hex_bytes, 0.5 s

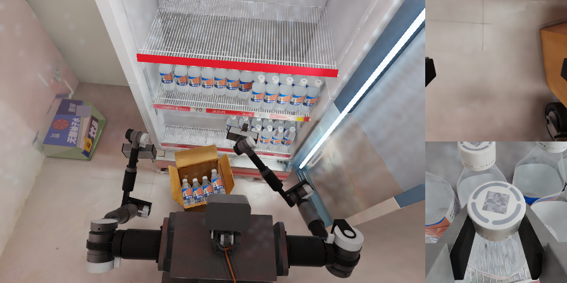R 201 1209 749, 24 59 77, 96 0 -29, 24. L -347 1282 578, 2 100 1, 100 -1 -3, 82. Camera 1679, 1 88 48, 100 -2 0

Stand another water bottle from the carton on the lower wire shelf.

7D08038318037F67F6705800800800800800800004
